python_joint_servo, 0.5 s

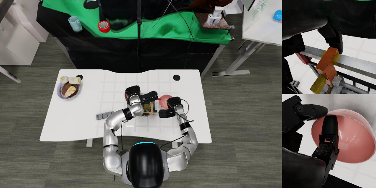R joints -25 -42 25 21 -47 4 20, 337 -222 64, -12 -5 -99, 94 31 -13, 2, tips -7 83 123, 3 96 122, -44 50 62. L joints -81 17 -68 17 -7 80 -9, 377 -3 210, -7 -19 -98, -99 12 4, 81, tips -19 -38 126, -22 -133 125, -52 -47 58. Camera 1 3 1077, 42 -2 -91, -8 -100 -2
right.servo_j([-0.434, -0.734, 0.436, 0.370, -0.821, 0.073, 0.348])
right.gripper.move(0.002)
right.move_thumb(-0.007, 0.083, 0.123)
right.move_index(0.003, 0.096, 0.122)
right.move_middle(-0.044, 0.050, 0.062)
left.servo_j([-1.420, 0.292, -1.185, 0.290, -0.119, 1.397, -0.166])
left.gripper.move(0.081)
left.move_thumb(-0.019, -0.038, 0.126)
left.move_index(-0.022, -0.133, 0.125)
left.move_middle(-0.052, -0.047, 0.058)

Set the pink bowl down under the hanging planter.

right.servo_j([-0.422, -0.762, 0.408, 0.291, -0.810, 0.098, 0.374])
right.gripper.move(0.000)
left.gripper.move(0.086)
left.move_index(-0.022, -0.132, 0.126)
